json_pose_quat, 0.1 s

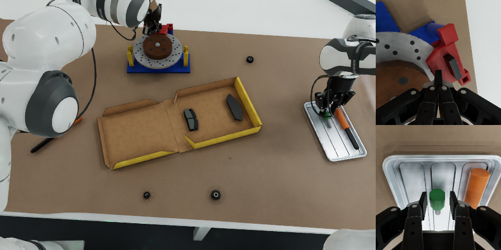R 527 -505 26, -30 -7 -95, 22 -98 0, 35. L 798 132 116, 34 -11 -94, 89 -30 35, 0. Camera -9 7 837, 49 -1 -87, 4 -100 4
{"right": {"position": [0.527, -0.505, 0.026], "rotation": [0.017, 0.982, 0.108, -0.155], "gripper": 0.035}, "left": {"position": [0.798, 0.132, 0.116], "rotation": [0.145, 0.799, 0.573, 0.105], "gripper": 0.000}}

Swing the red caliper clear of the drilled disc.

{"right": {"position": [0.534, -0.506, 0.060], "rotation": [0.016, 0.982, 0.107, -0.155], "gripper": 0.036}, "left": {"position": [0.821, 0.127, 0.109], "rotation": [0.168, 0.795, 0.570, 0.121]}}
